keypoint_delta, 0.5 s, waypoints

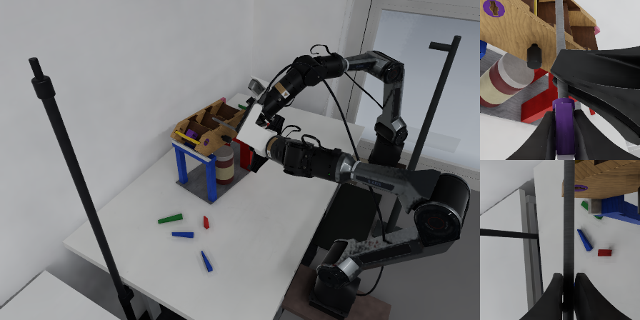R 8 494 737, -73 64 -24, 43 71 56, 6. L 37 502 705, -35 40 84, 47 -71 53, 10. Camera 775, 0 63 78, 100 0 0

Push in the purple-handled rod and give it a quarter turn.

R501500501495492493505508506 L500501500498506495507492505
